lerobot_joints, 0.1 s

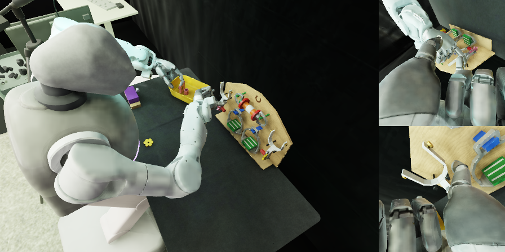R joints 60 -14 24 70 117 -6 9, 623 58 190, 100 -1 0, -1 -100 0, 90, tips -63 -46 200, -63 -153 199, -27 -79 96, -7 -82 91, 12 -87 82. L joints 96 -76 -19 104 -45 1 1, 454 200 218, -3 -81 -59, 94 18 -30, 43, tips -54 69 196, -53 123 197, -26 79 97, -7 82 92, 11 86 82. Camera 86 -554 926, 32 54 -78, 86 -51 0
{"right_j1.pos": 60.0, "right_j2.pos": -13.7, "right_j3.pos": 23.6, "right_j4.pos": 70.5, "right_j5.pos": 117.2, "right_j6.pos": -5.5, "right_j7.pos": 9.3, "right_grip.pos": 94, "right_thumb_x.pos": -63.0, "right_thumb_y.pos": -46.1, "right_thumb_z.pos": 200.4, "right_index_x.pos": -62.7, "right_index_y.pos": -152.7, "right_index_z.pos": 198.8, "right_middle_x.pos": -27.1, "right_middle_y.pos": -78.7, "right_middle_z.pos": 95.9, "right_ring_x.pos": -6.7, "right_ring_y.pos": -81.8, "right_ring_z.pos": 91.4, "right_little_x.pos": 12.4, "right_little_y.pos": -87.0, "right_little_z.pos": 82.2, "left_j1.pos": 95.6, "left_j2.pos": -75.7, "left_j3.pos": -19.2, "left_j4.pos": 103.5, "left_j5.pos": -45.1, "left_j6.pos": 1.0, "left_j7.pos": 0.7, "left_grip.pos": 45, "left_thumb_x.pos": -53.9, "left_thumb_y.pos": 69.1, "left_thumb_z.pos": 196.3, "left_index_x.pos": -53.5, "left_index_y.pos": 123.2, "left_index_z.pos": 196.8, "left_middle_x.pos": -26.5, "left_middle_y.pos": 78.7, "left_middle_z.pos": 96.5, "left_ring_x.pos": -7.0, "left_ring_y.pos": 81.6, "left_ring_z.pos": 91.8, "left_little_x.pos": 11.4, "left_little_y.pos": 86.0, "left_little_z.pos": 82.2}

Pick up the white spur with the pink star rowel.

{"right_j1.pos": 61.3, "right_j2.pos": -12.2, "right_j3.pos": 23.7, "right_j4.pos": 67.0, "right_j5.pos": 117.4, "right_j6.pos": -6.9, "right_j7.pos": 7.9, "right_grip.pos": 96, "right_thumb_x.pos": -63.0, "right_thumb_y.pos": -46.3, "right_thumb_z.pos": 200.4, "right_index_x.pos": -62.4, "right_index_y.pos": -152.2, "right_index_z.pos": 198.9, "right_middle_x.pos": -27.1, "right_middle_y.pos": -78.7, "right_middle_z.pos": 95.9, "right_ring_x.pos": -6.7, "right_ring_y.pos": -81.8, "right_ring_z.pos": 91.4, "right_little_x.pos": 12.4, "right_little_y.pos": -87.0, "right_little_z.pos": 82.2, "left_j1.pos": 95.6, "left_j2.pos": -75.7, "left_j3.pos": -19.2, "left_j4.pos": 103.5, "left_j5.pos": -45.1, "left_j6.pos": 1.0, "left_j7.pos": 0.7, "left_grip.pos": 47, "left_thumb_x.pos": -53.9, "left_thumb_y.pos": 69.1, "left_thumb_z.pos": 196.3, "left_index_x.pos": -53.5, "left_index_y.pos": 123.2, "left_index_z.pos": 196.8, "left_middle_x.pos": -26.4, "left_middle_y.pos": 78.6, "left_middle_z.pos": 96.7, "left_ring_x.pos": -7.0, "left_ring_y.pos": 81.6, "left_ring_z.pos": 91.8, "left_little_x.pos": 11.3, "left_little_y.pos": 86.1, "left_little_z.pos": 82.1}
